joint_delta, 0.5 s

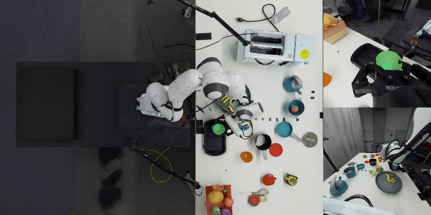R joints -140 -41 132 -125 -4 117 -42, 363 -179 94, -63 -43 -65, -56 83 0, 76. Camera -50 -53 1992, 2 1 -100, 100 -1 2

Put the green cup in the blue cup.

R502500500497497497503461
